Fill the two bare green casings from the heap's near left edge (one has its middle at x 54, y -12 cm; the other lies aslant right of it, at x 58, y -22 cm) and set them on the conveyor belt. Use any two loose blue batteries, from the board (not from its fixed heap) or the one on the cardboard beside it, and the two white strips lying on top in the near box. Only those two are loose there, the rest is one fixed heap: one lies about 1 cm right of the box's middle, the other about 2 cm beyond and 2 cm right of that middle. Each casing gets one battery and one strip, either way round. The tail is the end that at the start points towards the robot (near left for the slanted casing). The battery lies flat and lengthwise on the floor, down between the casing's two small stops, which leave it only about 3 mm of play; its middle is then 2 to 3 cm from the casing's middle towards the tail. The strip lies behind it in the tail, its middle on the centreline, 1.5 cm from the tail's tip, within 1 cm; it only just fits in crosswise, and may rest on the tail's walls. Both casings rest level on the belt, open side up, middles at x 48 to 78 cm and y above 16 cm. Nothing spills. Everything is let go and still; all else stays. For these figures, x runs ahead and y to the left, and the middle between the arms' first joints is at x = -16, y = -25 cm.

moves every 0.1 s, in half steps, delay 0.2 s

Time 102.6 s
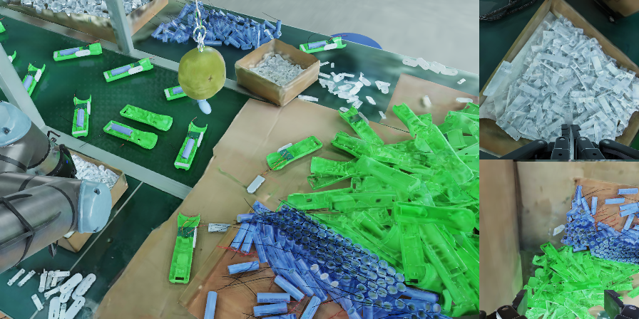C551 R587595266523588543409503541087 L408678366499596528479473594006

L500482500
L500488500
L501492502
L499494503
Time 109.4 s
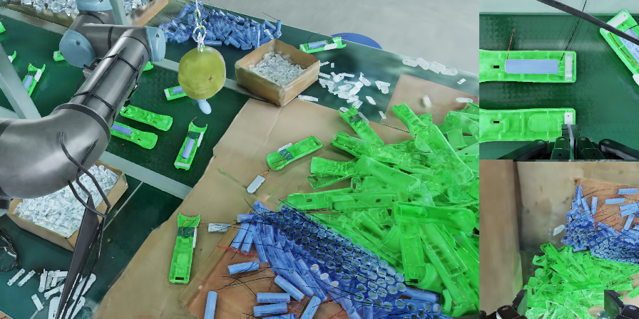C551 R587595266523588543409503541087 L413691454500600500409500542006

L500512500
L500512500
L499508498
L499506498
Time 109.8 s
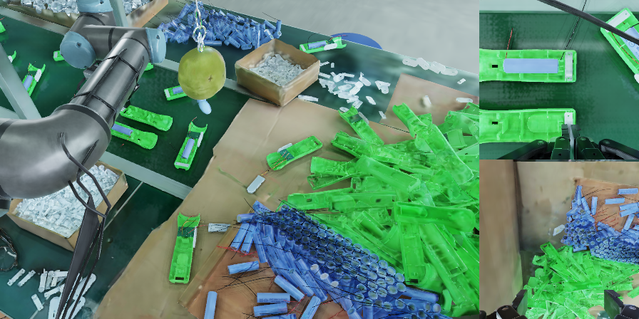C551 R587595266523588543409503541087 L413692455500600500409500542006

L499504498
hold
L500502500500498500514
L500500500500498500507
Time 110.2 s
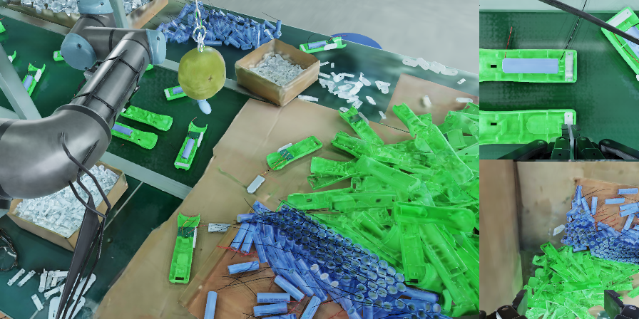C551 R587595266523588543409503541087 L413693454500600500409500542006

L500500500500498500507
L500500500500500500507
hold
hold
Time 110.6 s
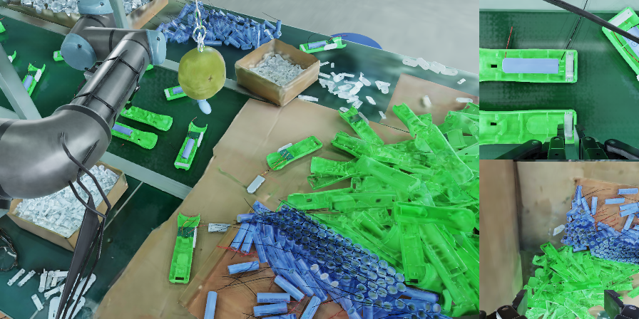C551 R587595266523588543409503541087 L413693454500600500409500542014

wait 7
L500490500
L500480500
L500470500500500500540
L501460502500500500540
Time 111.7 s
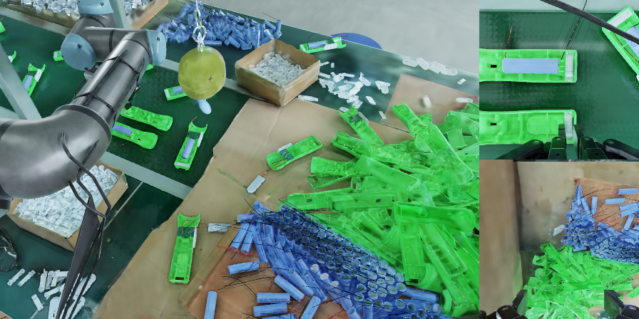C551 R587595266523588543409503541087 L413693454500600500409500542013

L501464502500500500540
L501470502500500500540
L501480502500500500540
L501486502502500499540
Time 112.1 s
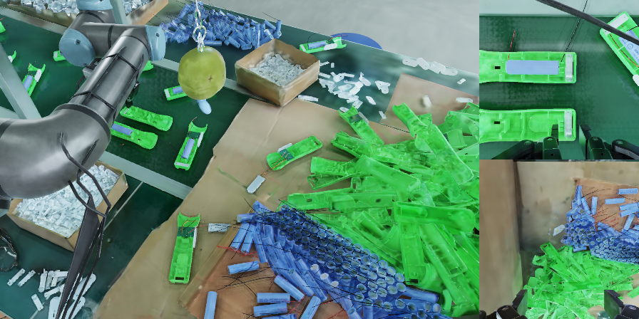C551 R587595266523588543409503541087 L413690454500600499409500542035

L501490502502500499535
L501492502502500499535
L500492500500500500522
L500494500500500500507
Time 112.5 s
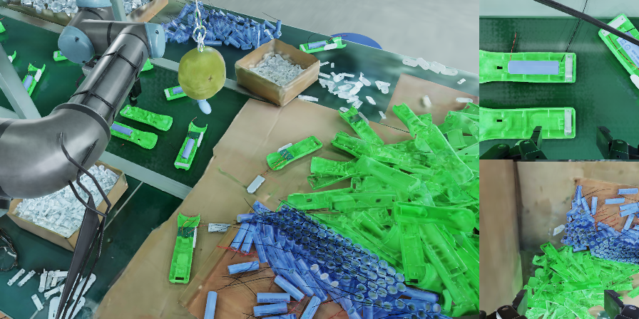C551 R587595266523588543409503541087 L413689454500600499409500542073

L498492501
L499492503
L499494503
L499496503
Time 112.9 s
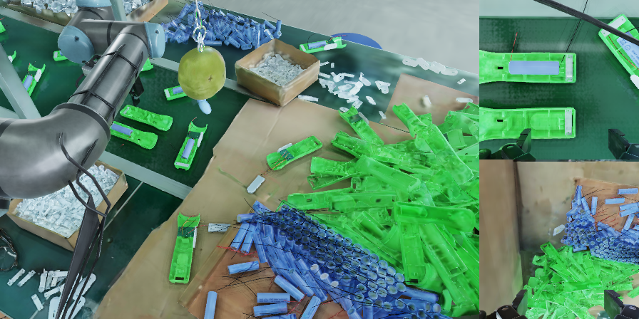C551 R587595266523588543409503541087 L413689454500600499409501542087

hold
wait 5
L498498496
L502490488500504500500
L503480475500508500500
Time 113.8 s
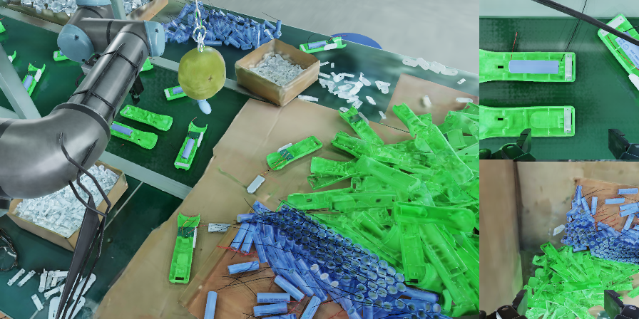C551 R587595266523588543409503541087 L413688455500600499409501542087

L505464459501516502500
L506450441503522501500
L507440419503528501500
L509432397502534499500
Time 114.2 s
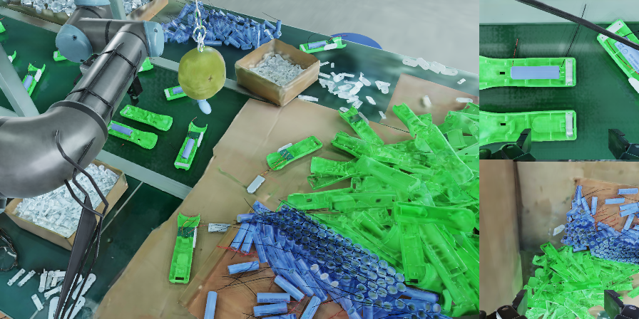C551 R587595266523588543409503541087 L413687452500600499411501545087

L509428375500540500500
L508428354500544500500
L506432333500546500500
L505438314500548500500
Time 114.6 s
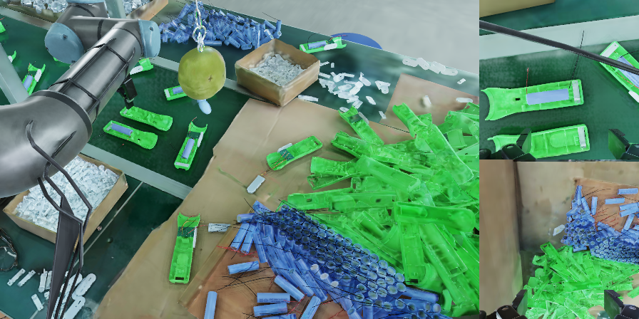C551 R587595266523588543409503541087 L414679441500600500417500556087

L500448298500550500500
L500458288502550499500
L497470280502550499500
L494480279502548499500
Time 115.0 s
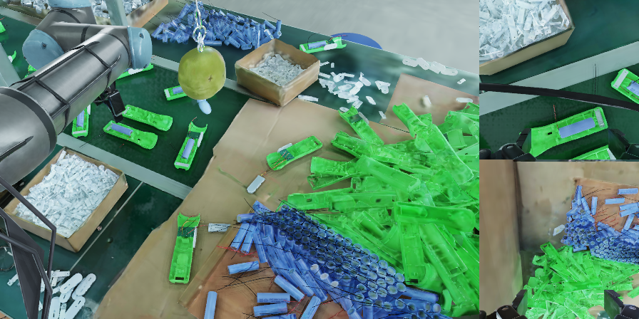C551 R587595266523588543409503541087 L414672420500600499430500571087

L494492284500546500500
L492500293500542500500
L492508310500538500500
L492512334500532500500
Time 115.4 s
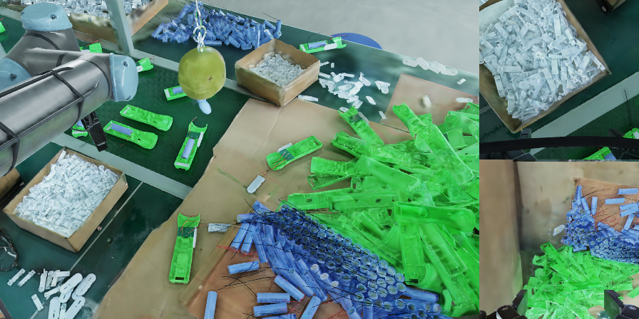C551 R587595266523588543409503541087 L414669394500600500446500584087

L493512364500526500500
L495510400500520500500
L497508436502512499500
L499504461502508499500
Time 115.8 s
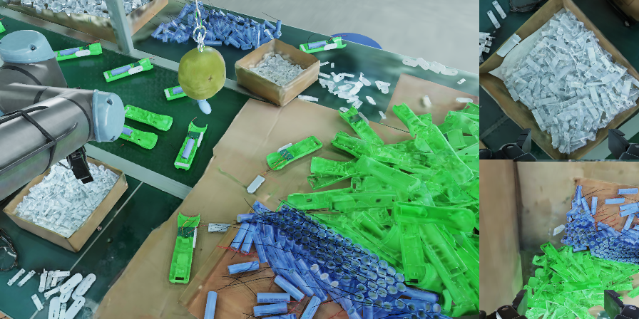C551 R587595266523588543409503541087 L412670374500600499458501591087

L500502480
L502500488
L502500495
hold
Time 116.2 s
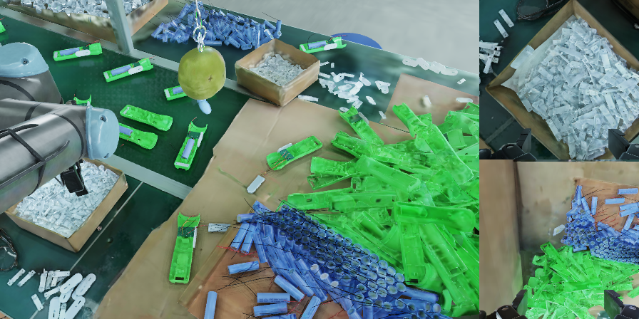C551 R587595266523588543409503541087 L412671368500600500462500592087

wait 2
L513500495
L547504487500506500500
L595510473500510500500
L652520454500518500500
L701528427500526500500
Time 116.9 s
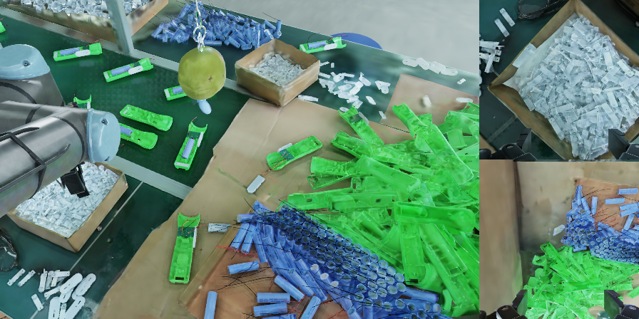C551 R587595266523588543409503541087 L414671367500600500463500593087

L738536396500532500500
L692530409500526500500
L703536383500530500500
L704540356500532500500
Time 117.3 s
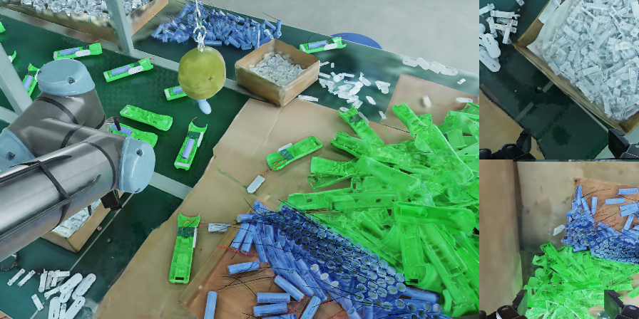C551 R587595266523588543409503541087 L436674360500600500472500596087

L660534379500526500500
L664538353500530500500
L656542335500532500500
L652548315500534500500
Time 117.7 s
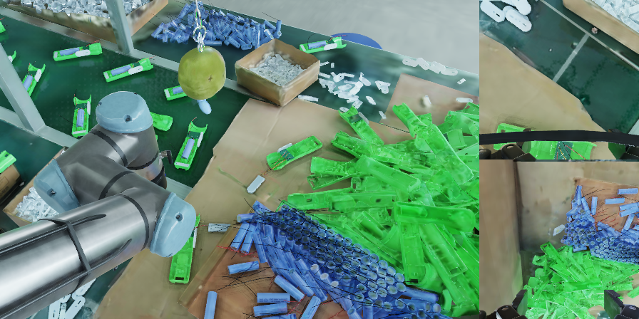C551 R587595266523588543409503541087 L459678345500600500484500599087

L638550306500536500500
L612548317500534500500
L583542342500528500500
L555532382500522500500
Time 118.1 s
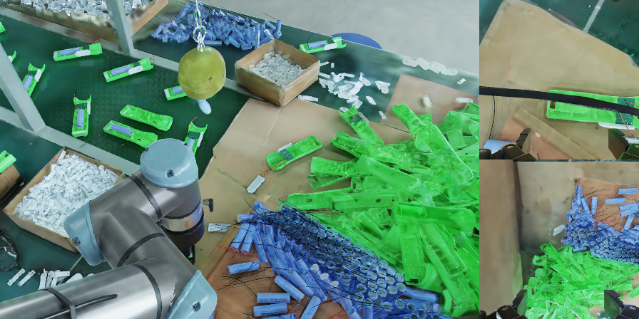C551 R587595266523588543409503541087 L478684325500600500498500600087

L532520422500514500500
L516512454500508500500
L508506477
L504502488
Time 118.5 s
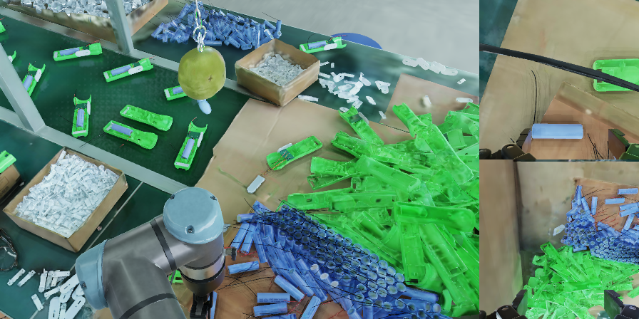C551 R587595266523588543409503541087 L486688309500600500508500600087

L502502495
hold
hold
hold
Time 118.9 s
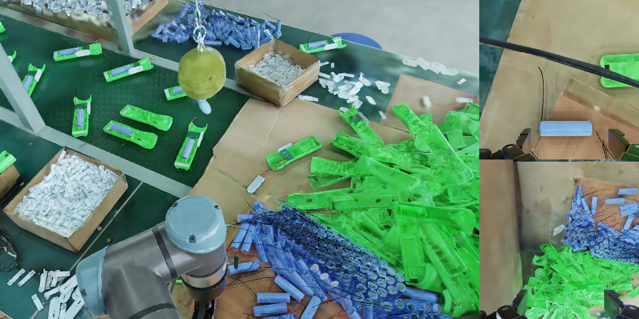C551 R587595266523588543409503541087 L487688307500600500509500600087

L499504498500500500492
L497506499500500500492
L497510499500500500492
L497510499
L497512499
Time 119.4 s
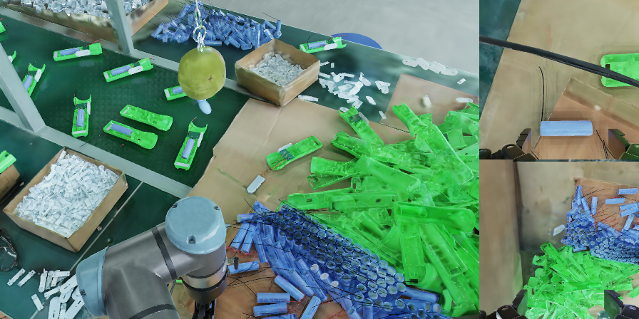C551 R587595266523588543409503541087 L487689307500600500509500600084

L497510499
L497510499
L497510499
L497510499
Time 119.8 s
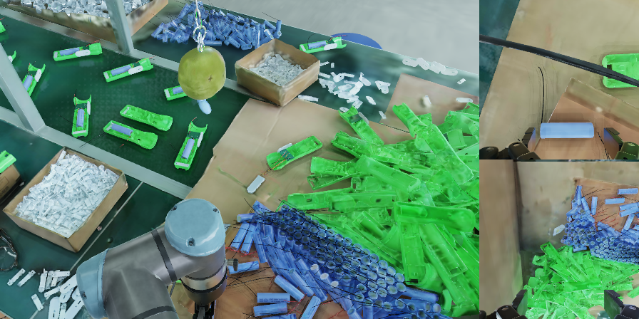C551 R587595266523588543409503541087 L486690307500600500509500600079

L497510499
L497508499
L497508499
L497508499
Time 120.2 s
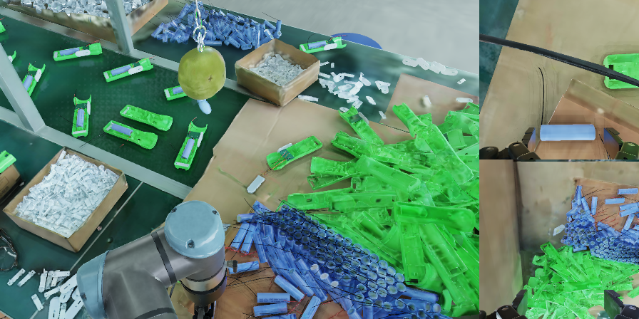C551 R587595266523588543409503541087 L486691307500600500509500600079

L497508499
L497510499
L499508498
L499506498
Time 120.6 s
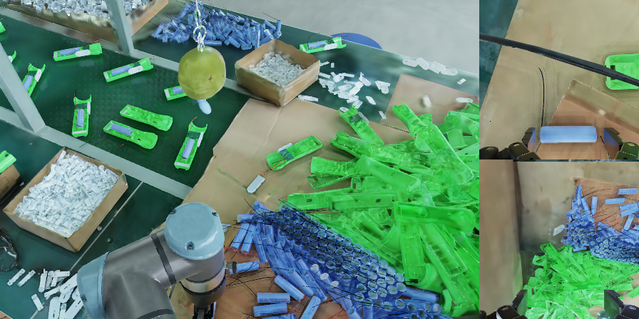C551 R587595266523588543409503541087 L486692307500600500509500600079

L499504498
hold
hold
hold
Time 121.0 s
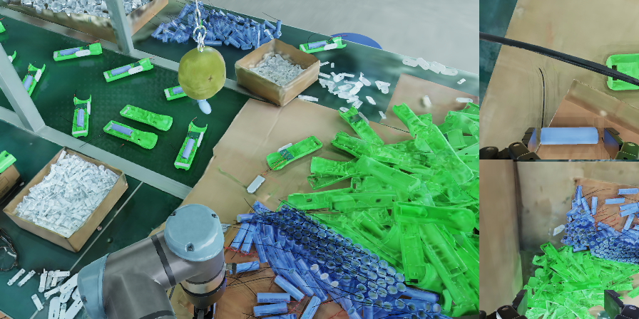C551 R587595266523588543409503541087 L486693306500600500509500600079

hold
L500500500500498500460
L500500500500498500460
L500500500500498500460
hold
L500500500500500500460
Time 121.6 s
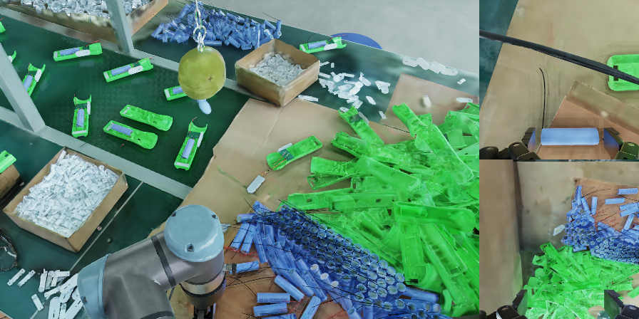C551 R587595266523588543409503541087 L486693306500600500509500600072

L500500500500500500460
L500500500500500500460
hold
hold
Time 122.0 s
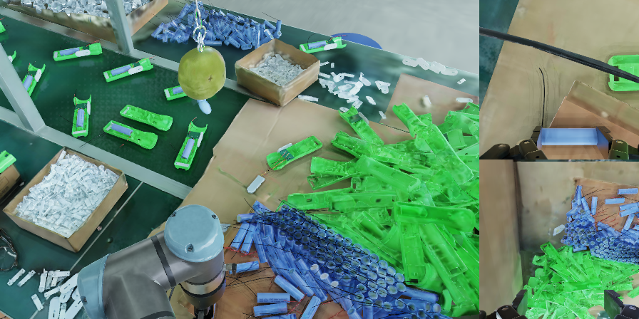C551 R587595266523588543409503541087 L486693306500600500508500600065

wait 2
L500488500
L500476500
L500464500
L503454501
L503454501
L503464501
L503474501
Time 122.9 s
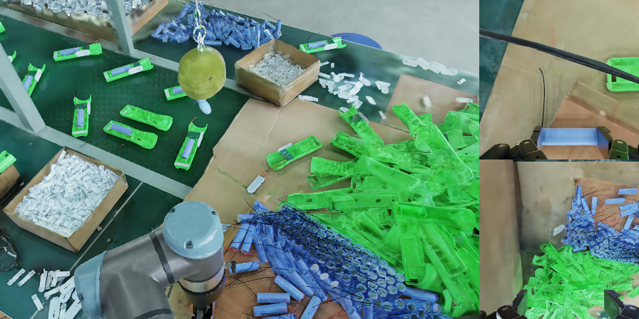C551 R587595266523588543409503541087 L485690306500600500508500600065

L501484502
L501490502
L501494502
L503496501
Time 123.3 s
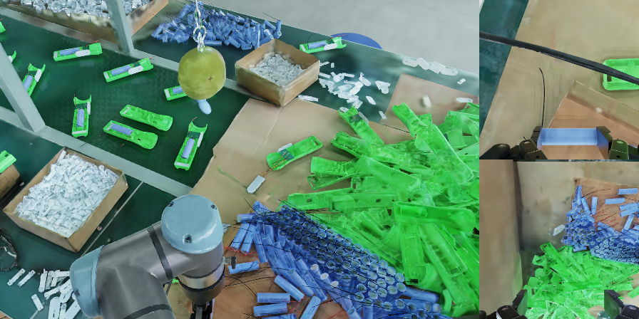C551 R587595266523588543409503541087 L485686306500600500508500600065

L503496501
L503496501
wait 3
L498496510
L491492530500494500490
L475484565500488500490
L454474604500478500490
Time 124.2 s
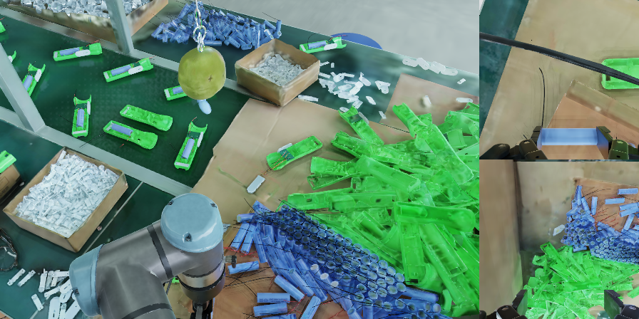C551 R587595266523588543409503541087 L486686306500600500508500600065

L427466641500470500490
L393458675500464500490
L357452698500458500490
L378464659500466500490
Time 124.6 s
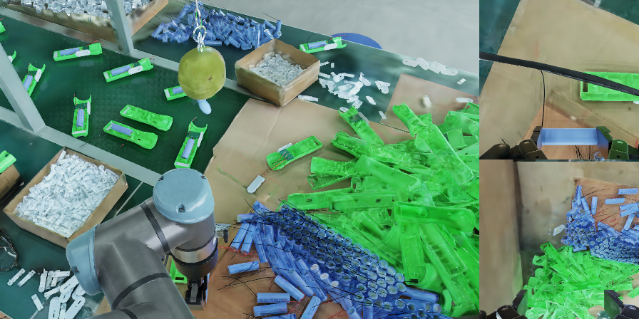C551 R587595266523588543409503541087 L481683317500600500500500600065

L348462665500464500490
L316462666498462501490
L346470629498470501490
L314468632498466501490
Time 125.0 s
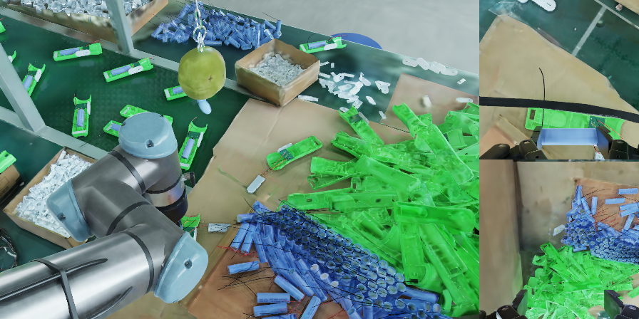C551 R587595266523588543409503541087 L466677338500600500485500599065

L291470622500464500490
L267470617500462500490
L311478588500470500490
L315480571500472500490
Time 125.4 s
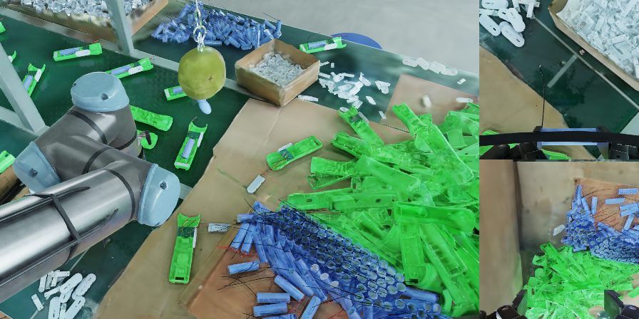C551 R587595266523588543409503541087 L444673355500600500471500596065

L338484553500478500490
L368488538500482500490
L407492526498488501490
L443498513498492501490
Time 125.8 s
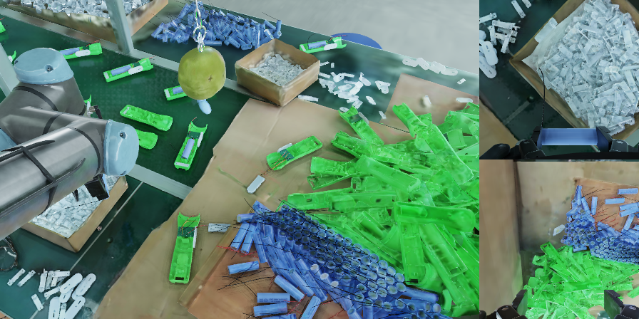C551 R587595266523588543409503541087 L422670365500600500459500591065

L468500507
L484502502
L492502501
L496502500
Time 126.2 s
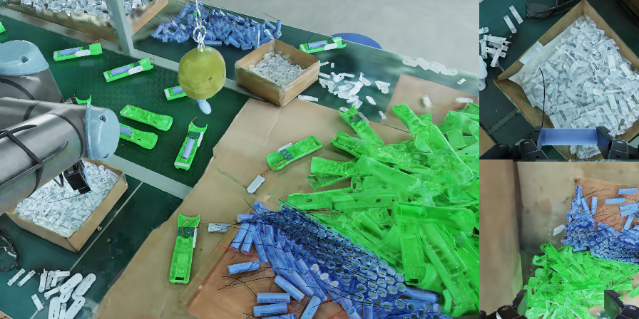C551 R587595266523588543409503541087 L413669367500600500456500590065

L496504502
L498504501
hold
L499502509
L503498533500494500490
L508494570500486500490
L515494615500476500490
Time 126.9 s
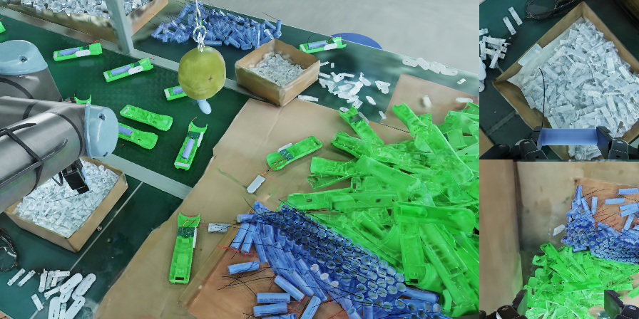C551 R587595266523588543409503541087 L412669368500600499455501589065

L521496660500466500490
L526504697500458500490
L529514726500452500490
L532528742500448500490
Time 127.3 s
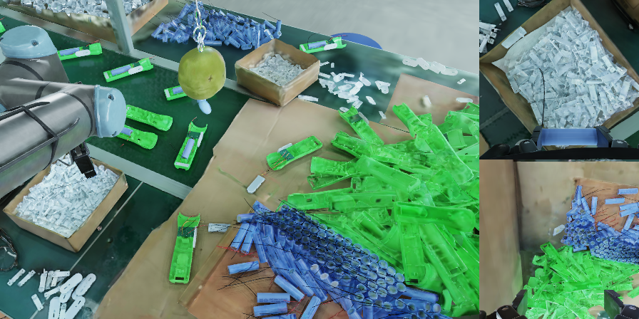C551 R587595266523588543409503541087 L414669380500600500448500585065

L535544750500444500490
L535560745500442500490
L534576733500442500490
L532586712500444500490
